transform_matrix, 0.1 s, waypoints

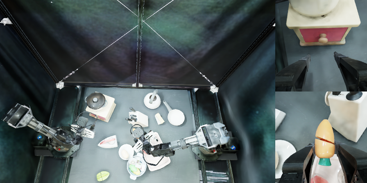R 37 -11 94, 56 39 -73, 65 -75 9, 31. L 108 298 95, 74 -26 -62, -32 -95 1, 45. Camera -211 10 1227, 44 -1 -90, 2 -100 2
right matrix: 0.516 0.650 0.558 0.037 0.526 -0.755 0.393 -0.011 0.676 0.091 -0.731 0.094; gripper: 0.031
left matrix: 0.590 -0.323 0.740 0.108 -0.190 -0.946 -0.262 0.298 0.785 0.014 -0.620 0.095; gripper: 0.045

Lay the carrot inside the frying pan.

right matrix: 0.501 0.721 0.479 0.056 0.567 -0.692 0.447 -0.096 0.653 0.048 -0.755 0.110; gripper: 0.022
left matrix: 0.589 -0.319 0.742 0.108 -0.184 -0.947 -0.262 0.298 0.787 0.017 -0.617 0.095
